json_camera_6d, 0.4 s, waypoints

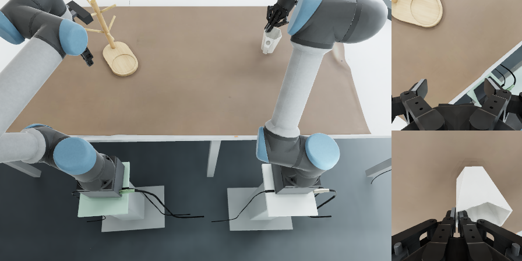R 337 -473 1219, -44 64 63, 53 75 -40, 3. L -395 -257 917, 3 42 91, 74 60 -30, 85. Camera 1035, 0 -42 -91
{"right": {"position": [0.337, -0.473, 1.219], "rotation": [0.726, -0.156, 0.669, 0.526, 0.753, -0.395], "gripper": 0.003}, "left": {"position": [-0.395, -0.257, 0.917], "rotation": [0.672, -0.679, 0.296, 0.740, 0.601, -0.301], "gripper": 0.085}}

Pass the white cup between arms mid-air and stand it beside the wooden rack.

{"right": {"position": [0.192, -0.448, 1.162], "rotation": [0.799, -0.117, 0.589, 0.426, 0.801, -0.420], "gripper": 0.000}, "left": {"position": [-0.395, -0.256, 0.917], "rotation": [0.672, -0.679, 0.297, 0.740, 0.601, -0.301], "gripper": 0.085}}
